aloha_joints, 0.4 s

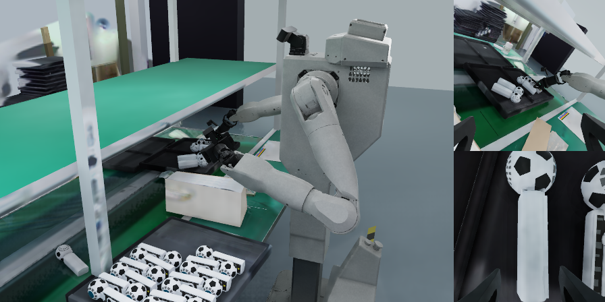R joints -38 -59 52 66 -60 -35 13, 702 -521 80, 57 13 -81, 21 -98 0, 48. L joints -33 30 15 -136 62 28 28, 387 192 346, 65 -76 4, -66 -55 51, 89. Camera -271 1679 903, 35 -87 -34, -93 -37 0
[-0.573, 0.517, 0.261, -2.368, 1.080, 0.495, 0.491, 0.99, -0.664, -1.025, 0.914, 1.151, -1.050, -0.619, 0.219, 0.53]

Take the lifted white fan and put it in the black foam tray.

[-0.573, 0.517, 0.261, -2.368, 1.080, 0.495, 0.491, 1.00, -0.510, -1.210, 0.835, 1.387, -1.196, -0.487, 0.127, 0.97]
